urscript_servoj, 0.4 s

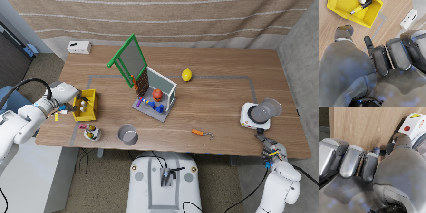R joints -82 3 35 -131 -18 -60 21, 360 -495 32, 65 42 -63, 8 79 61, 42, tips -58 -136 238, -55 -189 239, -26 -143 137, -5 -145 133, 14 -152 126. L joints 92 63 -37 -125 42 -13 -36, 463 396 221, 16 32 -93, 99 -8 14, 31, tips -60 149 217, -60 189 218, -29 154 120, -8 155 117, 11 162 110. Camera 146 2 863, 42 2 -91, 2 -100 -2
servoj([-1.4267, 0.0461, 0.6188, -2.2827, -0.3158, -1.0510, 0.3579]) # right
rq_move(143) # right
set_thumb([-0.058, -0.136, 0.238]) # right
set_index([-0.055, -0.189, 0.239]) # right
set_middle([-0.026, -0.143, 0.137]) # right
set_ring([-0.005, -0.145, 0.133]) # right
set_little([0.014, -0.152, 0.126]) # right
servoj([1.6093, 1.0962, -0.6437, -2.1857, 0.7358, -0.2237, -0.6366]) # left
rq_move(173) # left
set_thumb([-0.060, 0.149, 0.217]) # left
set_index([-0.060, 0.189, 0.218]) # left
set_middle([-0.029, 0.154, 0.120]) # left
set_ring([-0.008, 0.155, 0.117]) # left
set_little([0.011, 0.162, 0.110]) # left

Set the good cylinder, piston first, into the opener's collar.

servoj([-1.4263, 0.0472, 0.6188, -2.2829, -0.3175, -1.0510, 0.3593]) # right
rq_move(135) # right
set_index([-0.055, -0.188, 0.238]) # right
set_little([0.014, -0.152, 0.125]) # right
servoj([1.6281, 1.0950, -0.6233, -2.4426, 0.7737, 0.0595, -0.9058]) # left
rq_move(166) # left
set_thumb([-0.060, 0.150, 0.217]) # left
set_index([-0.059, 0.189, 0.218]) # left
